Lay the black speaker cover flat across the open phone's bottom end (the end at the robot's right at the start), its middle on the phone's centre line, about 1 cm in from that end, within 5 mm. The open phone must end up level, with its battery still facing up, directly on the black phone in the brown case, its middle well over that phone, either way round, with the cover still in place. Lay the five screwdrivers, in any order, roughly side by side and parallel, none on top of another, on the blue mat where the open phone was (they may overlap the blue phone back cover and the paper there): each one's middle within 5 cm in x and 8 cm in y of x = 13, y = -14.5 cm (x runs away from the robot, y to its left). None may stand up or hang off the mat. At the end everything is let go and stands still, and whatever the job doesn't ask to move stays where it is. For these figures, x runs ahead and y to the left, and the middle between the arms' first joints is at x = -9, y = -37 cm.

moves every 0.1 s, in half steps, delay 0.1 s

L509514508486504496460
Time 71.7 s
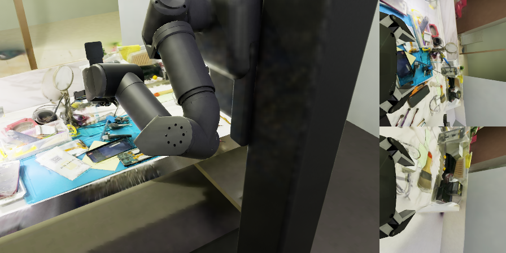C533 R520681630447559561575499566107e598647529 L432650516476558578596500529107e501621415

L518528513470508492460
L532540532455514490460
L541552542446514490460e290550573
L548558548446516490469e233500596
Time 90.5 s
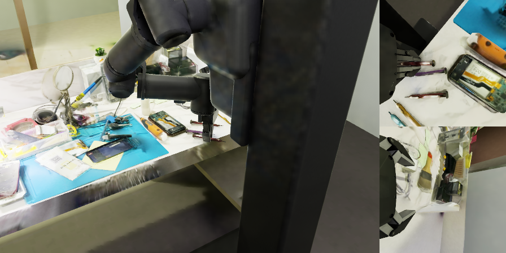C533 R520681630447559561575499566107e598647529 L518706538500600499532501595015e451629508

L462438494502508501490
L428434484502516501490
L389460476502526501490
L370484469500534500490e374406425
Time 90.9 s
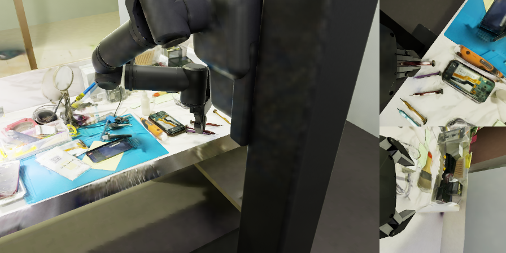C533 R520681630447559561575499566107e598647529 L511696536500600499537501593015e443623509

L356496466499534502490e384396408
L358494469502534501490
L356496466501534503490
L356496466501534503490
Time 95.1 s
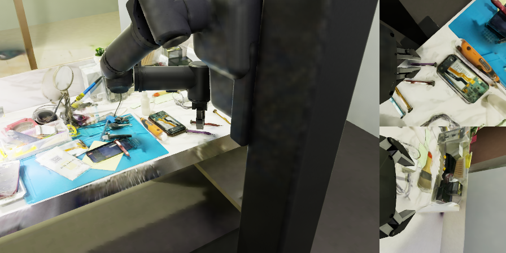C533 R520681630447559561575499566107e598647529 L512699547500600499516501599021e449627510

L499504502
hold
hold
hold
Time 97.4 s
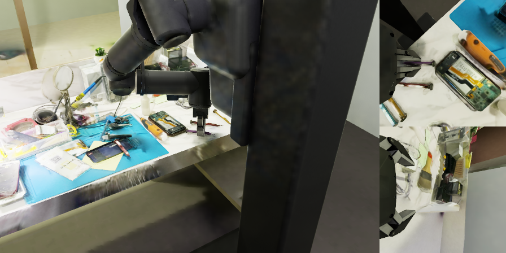C533 R520681630447559561575499566107e598647529 L513707548500600500516500599015e452629510

L500500500500500500490
L500500500500500500494
L500500500500500500494
L498480499500500500494
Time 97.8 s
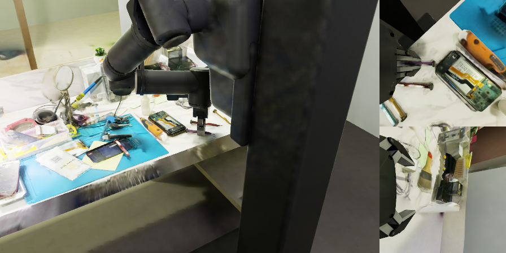C533 R520681630447559561575499566107e598647529 L513707548500600500516500599014e451629510

L497460498
L473442491502510501490
L446434481502518501490
L411456467502532501490
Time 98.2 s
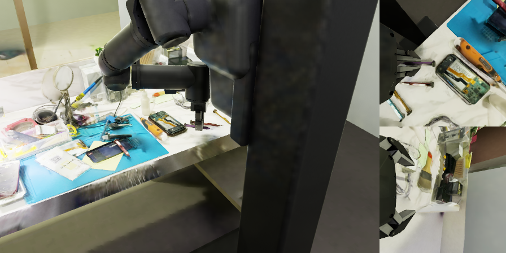C533 R520681630447559561575499566107e598647529 L509698546500600499520501598014e445624509

L389480457500544500490
L375494449499546502490
L376496452502544501490
L377498450500544500490
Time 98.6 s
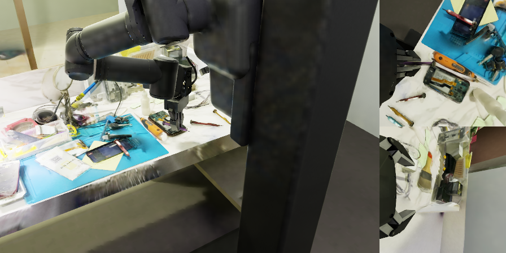C533 R520681630447559561575499566107e598647529 L488695537500600500550500587014e425608495

L374498451499544502490
L372498454501544503490
L372502454501544503490e479444400
L398522465501534503490e493476432
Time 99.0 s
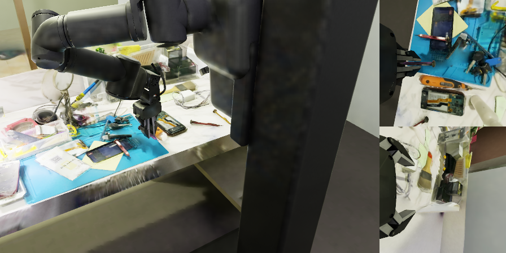C533 R520681630447559561575499566107e598647529 L464695526501600499577500564014e414592477

L424540475501522503490
L462540485499512502490
L483536490
L499526497
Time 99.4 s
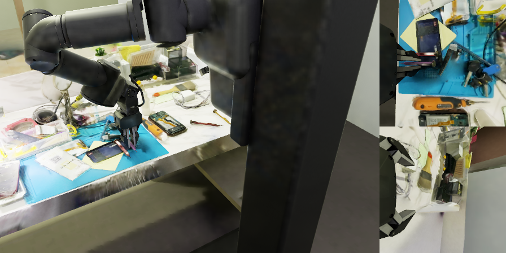C533 R520681630447559561575499566107e598647529 L450701522499600500585501552014e413590469

L499518497
L500508500
hold
hold
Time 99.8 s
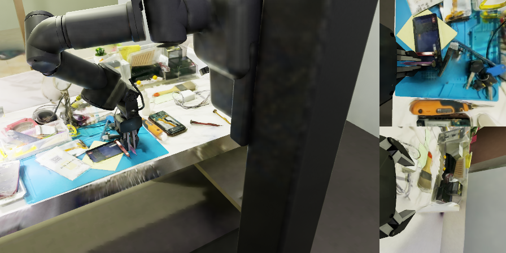C533 R520681630447559561575499566107e598647529 L450704522500600499585501552014e413591471

hold
hold
L500500500500500500514
L500498500500500500507
L506478501
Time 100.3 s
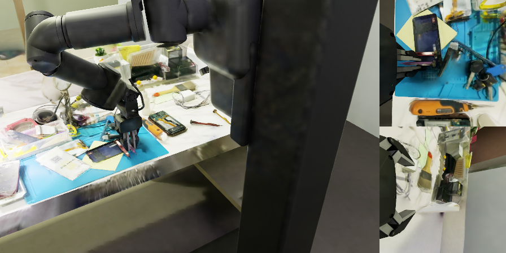C533 R520681630447559561575499566107e598647529 L450704522499600499585501552019e413591471

L511458504
L546450529501490498500
L575454550503480499500
L608472565503474499500
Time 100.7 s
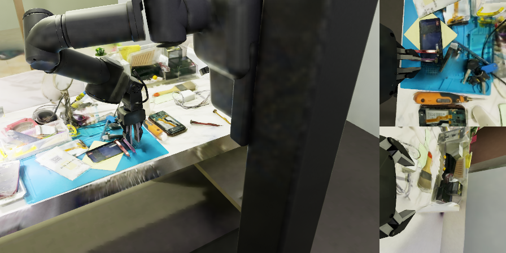C533 R520681630447559561575499566107e598647529 L455697525499600499582502557021e414592472

L622490565501468498500e530574577
L631498566500466496500e545592581
L633500565499464495500
L631500566500466496500
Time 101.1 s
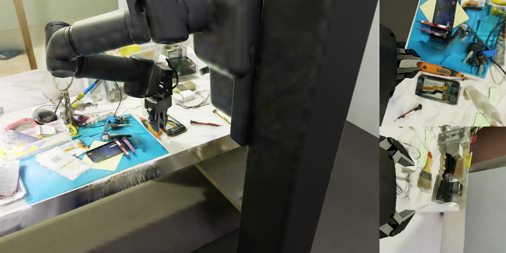C533 R520681630447559561575499566107e598647529 L478695539498600500565501576021e421604488

L627500568500464496500
L624500565499464497500
L623498566501464498500
L609504558501464498500
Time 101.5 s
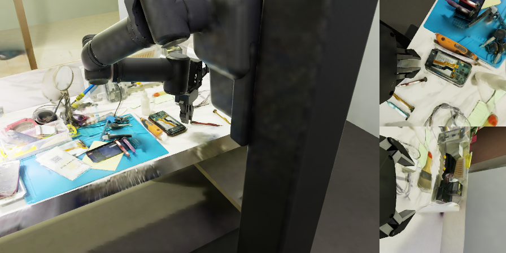C533 R520681630447559561575499566107e598647529 L499695551499600499545501589021e436618506

L591508550499464497500
L562516533498472499500
L539520520500482500500e551504532
L516520509500490500500e522494522
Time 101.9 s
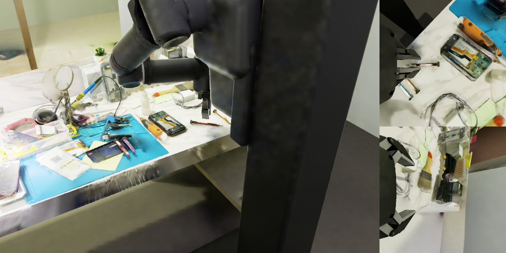C533 R520681630447559561575499566107e598647529 L518697562500600500521500598021e457626517

L504510505
L499506502
hold
hold
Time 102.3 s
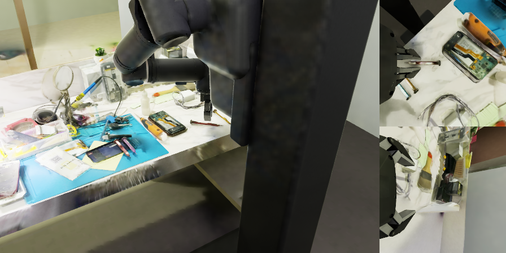C533 R520681630447559561575499566107e598647529 L519700563500600500518500598021e459626519

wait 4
L501514498500500500506
L502528497500500500506
L500532496497500501505
L499528497
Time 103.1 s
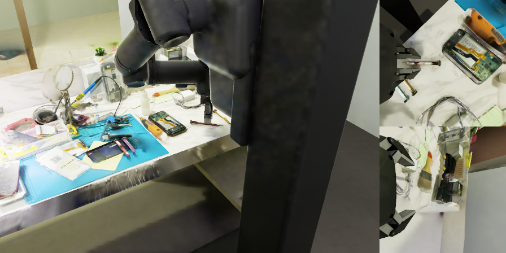C533 R520681630447559561575499566107e598647529 L520703563500600500518500598026e460627519

L500518500
L500512500
L500506500
hold
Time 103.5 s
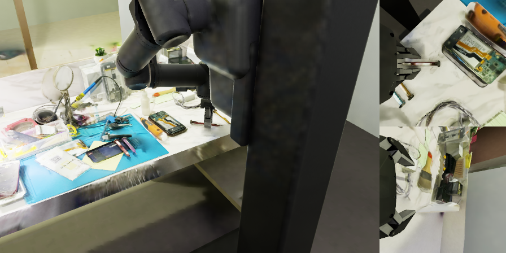C533 R520681630447559561575499566107e598647529 L520707562500600499518501598027e461628518

hold
hold
R504502493491494492492 L500500500501500498492
R508504486483488486492 L500500500500500500492
R507494488480484479484 L498500499500500500484
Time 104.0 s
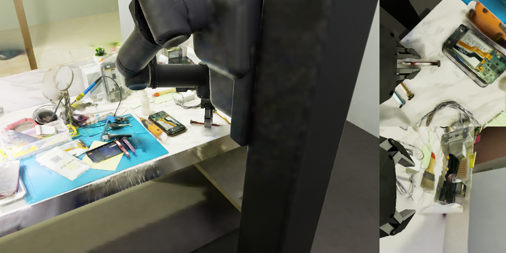C533 R521682628448564556573500568103e598646532 L520707563500600499518501598023e461629518

R509496484475482472484e505488600 L499500502500500500486
R508490486474482469484e493482613 L497478501500500500489
R512490486473484466484 L497456498500500500490
R508494482473490466484 L470440485502510501494
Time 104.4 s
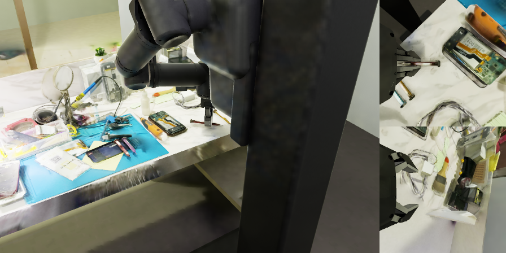C533 R523683624457582536565500576082e599644550 L520704562500600498518501598014e459627518

R529500478468494456484e524406675 L442434469502518501494
R540494470459498447484e503396675 L407458449502532501494e384438468
R553488468454502439484e485388671 L392484435503542499490e372432442
R565482468453508438484e487384659 L379496426500544500490
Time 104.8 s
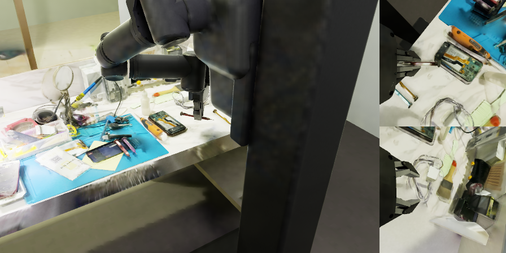C533 R521686618467591524561501579060e600636567 L507695554501600500535500594014e443618514

R574478471453514438484e489382644 L381498427499544502490
R580482470458522441484e502398612 L380498428501544503490
R582492466464530447484e514418580 L380496428502544501490
R576508435476532458488e540450535 L380498428499542502490e440432380
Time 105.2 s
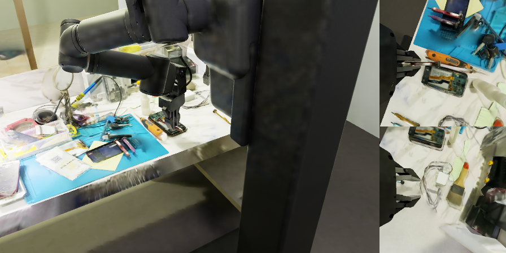C533 R523685610485599507564504577038e600627581 L484695539501600500565500576014e422603495

R560524408487528474494e559482494 L379500430501542503490e460442378
R532538380496514491500 L401520443501532503490
R516538371498512499500 L419536456501524503490
R515542386497514501500 L455542474499514502490
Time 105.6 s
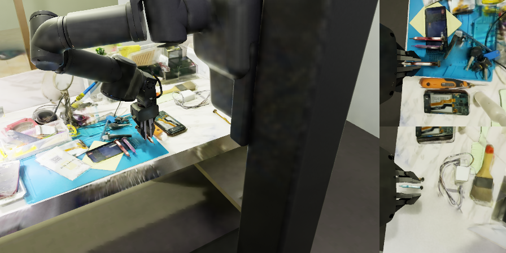C533 R532689593500600501577500564029e609623581 L463697526500600500583500555014e414593476

R515544409498516499500e534504473 L475540488
R511538441498514499500e522492494 L495528497
R509530464498508499500 L499520497
R504520481500506500500 L500510500
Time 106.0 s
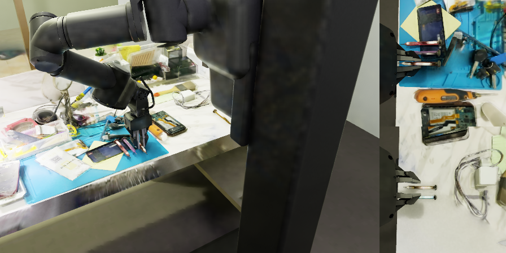C533 R535697577500600500584500555029e615625574 L458704523499600500585501552014e414593475

R504516486498504499500 Le502508492
R500508493e499494509 Le501506491
R499504497e498492511
hold
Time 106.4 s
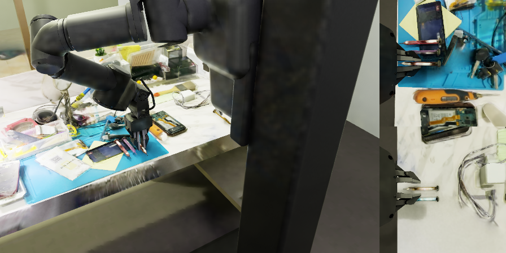C533 R535700575500600499585500553029e615625574 L459705523500600500585501552014e414595475

hold
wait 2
R498504503 L498498499500500500514
R497510505 L500498500500500500507
R495516504500498500500 L498478499500500500505
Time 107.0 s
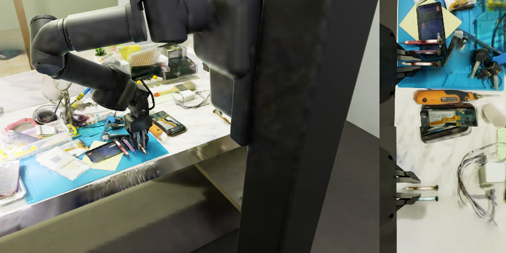C533 R535700575500600500585500553029e615625575 L458705523499600500585501552015e414595474

R495522504 L498460499
R498520503e492494514 L477440487
R499518502e494490515 L459428474
R502514504 L428436456
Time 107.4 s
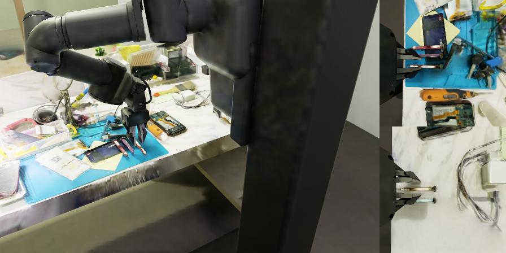C533 R534704576500600499585501553029e614625576 L455696520499600499586501552021e414590467

R502512501 L410450444
R500508500 L400464438
R498508499 L400470438
R500506500 L414476448
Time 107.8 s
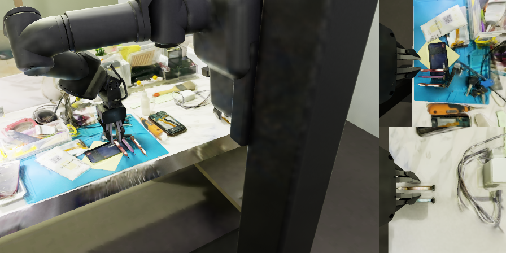C533 R534706576500600499585500553029e613625577 L438687508500600499586501551021e417582446

R500506500e498492511 L428480461
Re497490512 L452486475
L464490482
L484494491
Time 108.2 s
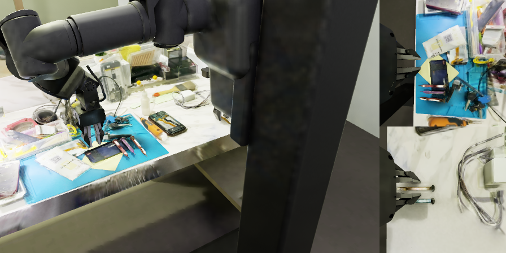C533 R534707576500600500584500554029e612624578 L425684500499600499585501552021e421581436

L494496499
hold
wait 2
R500500500500498500492
R500500500500498500492
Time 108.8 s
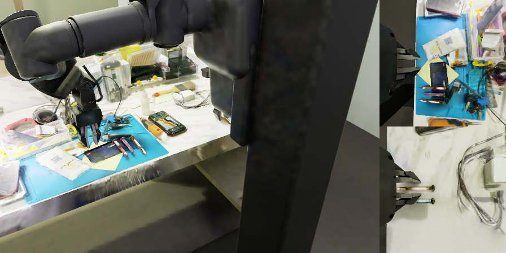C533 R534707576500600500584500554029e612624578 L424683499499600499585501552021e422581435

R500500500500500500484
R501500498500500500486
R501500498500500500488
R500500500500500500490
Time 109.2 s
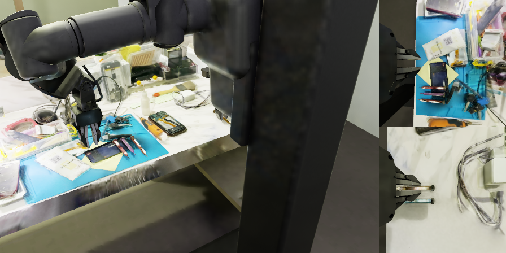C533 R534707576500600500584500554016e612624578 L424683499499600499585501552021e422581435

R500500500500500500494
R500500500500500500494
R498478499500500500494
R497456498
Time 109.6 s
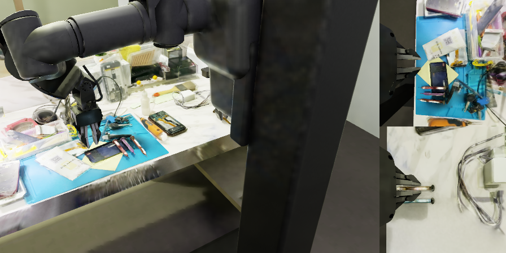C533 R534706576500600499584500554016e612624578 L424683499499600500585501552021e422581435

R468440484
R442432469500500504490
R406456443496498511490
R388482433495500513490e423532502
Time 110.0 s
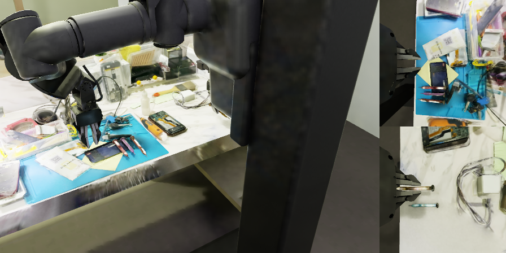C533 R529697572500600499584500554016e611624579 L424683499499600500585501552021e422581435

R383496423493500512490e409534498
R385498427493498512490
R385500427493500512490
R383500426493500512490
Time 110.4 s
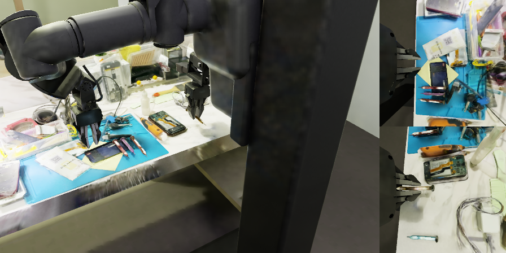C533 R503694556490599494584512553016e591632576 L424683499499600500585501552021e422581435

R384498424493500512490e400516477
R385498427494500510490e399506479
R386500430494500510490
R386502430494500510490
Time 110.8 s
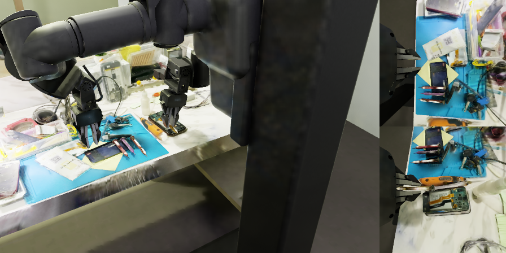C533 R483694543483598489583520552016e574636571 L424683499499600500585501552021e422581435

R412524445496500507490
R433542457497500505490
R468548479e462490490
R487540490e478490501
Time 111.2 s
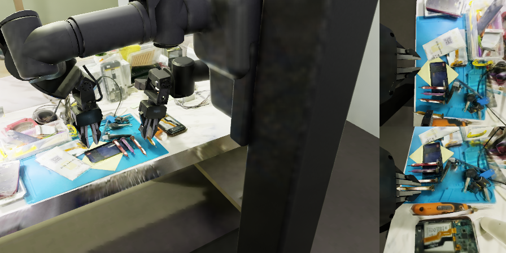C533 R463700530477596485582528550016e558636563 L424683499499600500585501552021e422581435

R497528505
R499518502
R497506501
hold
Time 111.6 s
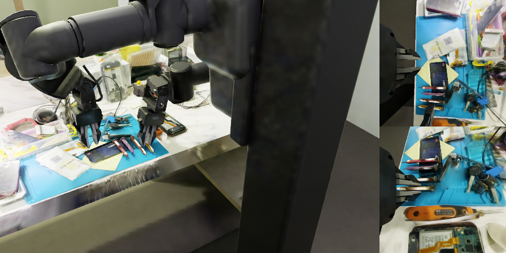C533 R462705530477596485582527550016e555635563 L424683499499600500585501552021e422581435

hold
hold
hold
R500498500500500500514
R500498500500500500507
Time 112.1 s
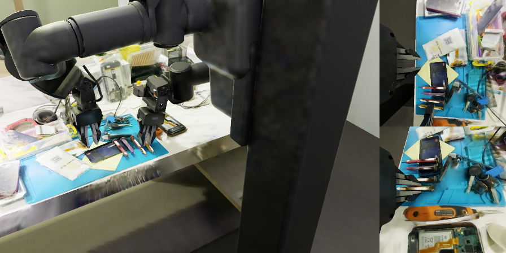C533 R462705530477596485582527550016e555635563 L424683499499600500585501552021e422581435

R503478502
R509458505
R537448528
R567450548501500498500e566490558
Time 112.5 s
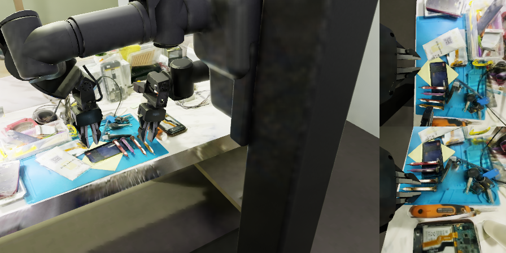C533 R464700530477596485582527551022e558635565 L424683499499600500585501552021e422581435

R597474567504500493500e585484565
R609488572507498492500
R618500575508498491500
R617498574505498491500
